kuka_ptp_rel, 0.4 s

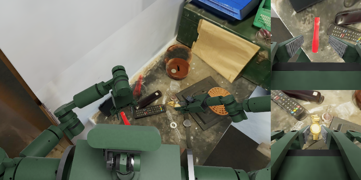R joints 2 49 123 97 7 -1 -103, 484 -252 25, 31 48 -82, 83 -55 -1, 34. L joints 18 114 -35 -62 -57 115 -103, 379 48 94, -8 -4 -100, 49 -87 0, 73. Camera -123 -34 1145, 53 3 -85, 5 -100 0

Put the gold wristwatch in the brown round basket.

R: PTP_REL {A1 5.54, A2 1.14, A3 -3.47, A4 1.05, A5 1.68, A6 1.99, A7 1.48}
R: GRIP(27.9)
L: GRIP(75.2)
